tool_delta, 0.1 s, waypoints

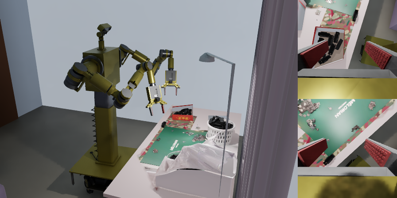R 64 733 1691, 18 92 -36, -89 0 -46, 83. L 175 707 2026, -2 87 -50, -100 0 5, 83. Base. Camera 872, 0 34 94, 100 0 0

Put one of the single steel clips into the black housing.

R500500501500500500500 L501500501500500500500 B518506504
